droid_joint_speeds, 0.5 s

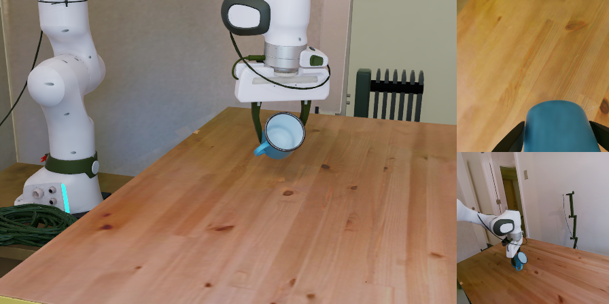R joints 0 -2 -6 -124 5 120 -79, 518 -34 82, -6 9 -99, 90 44 -1, 82. Camera 726 -1321 466, -23 92 -31, 97 24 0

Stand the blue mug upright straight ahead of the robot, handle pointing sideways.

[0.03, -0.17, 0.19, -0.34, -0.69, 0.48, 0.26, 0.22]
